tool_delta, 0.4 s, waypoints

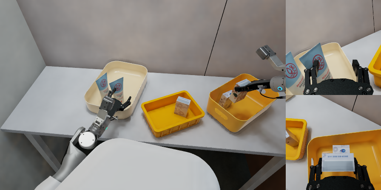R 427 564 592, -33 71 63, 89 0 46, 60. L -98 628 608, 44 -9 89, 87 29 -40, 72. Camera 769, 0 72 69, 100 0 0

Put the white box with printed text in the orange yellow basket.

R447501554500500500493
